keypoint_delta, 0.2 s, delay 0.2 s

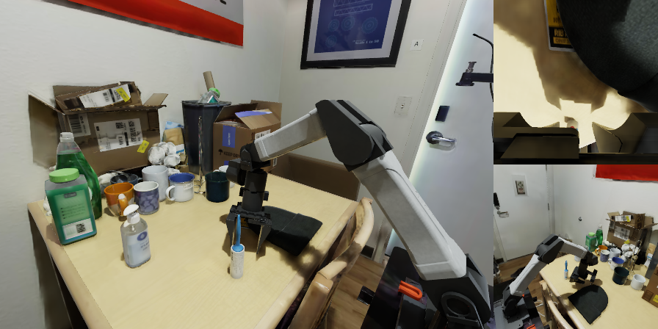R 16 386 467, -10 98 -19, 99 8 -12, 66. Camera 425, 2 33 95, 100 -5 0

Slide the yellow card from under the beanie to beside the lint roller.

R504493508508498582482500610
